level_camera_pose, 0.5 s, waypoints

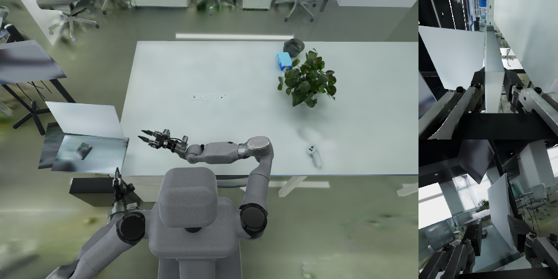R -342 1052 609, -94 -21 28, 23 24 94, 41. L -490 1210 470, -23 5 97, 0 100 -5, 24. Camera 1325, 1 88 48, 100 -1 0
R415763402406479528523524594041 L378802367477505597500600495024

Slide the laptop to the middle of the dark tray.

R415763402406479528523524594042 L381801382464504593501600496000
